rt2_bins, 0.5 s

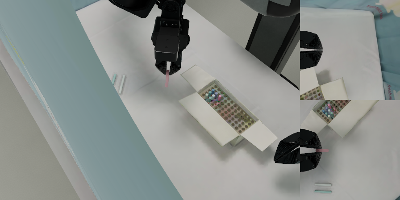R 316 -37 164, 5 4 -100, 65 -76 0, 7. L 284 311 149, 61 -22 -76, -34 -94 0, 0. Camera 703 335 894, -34 -39 -85, -75 66 0

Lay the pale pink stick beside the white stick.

0 174 63 96 132 125 129 254 128 128 128 128 128 128 255
